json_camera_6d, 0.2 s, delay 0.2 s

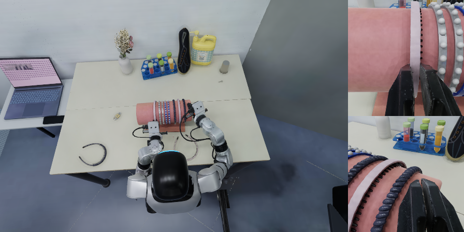R 77 -58 983, -49 -64 59, 86 -47 21, 0. L -97 28 980, -8 -73 68, 100 -9 2, 7. Camera 1057, -2 -45 -89
{"right": {"position": [0.077, -0.058, 0.983], "rotation": [-0.137, -0.609, -0.781, 0.859, -0.466, 0.213], "gripper": 0.000}, "left": {"position": [-0.097, 0.028, 0.980], "rotation": [-0.046, -0.675, -0.737, 0.996, -0.087, 0.019], "gripper": 0.007}}

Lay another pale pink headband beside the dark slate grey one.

{"right": {"position": [0.079, -0.049, 0.996], "rotation": [-0.154, -0.647, -0.747, 0.860, -0.460, 0.221], "gripper": 0.000}, "left": {"position": [-0.140, 0.032, 0.978], "rotation": [-0.046, -0.677, -0.735, 0.996, -0.084, 0.015], "gripper": 0.000}}
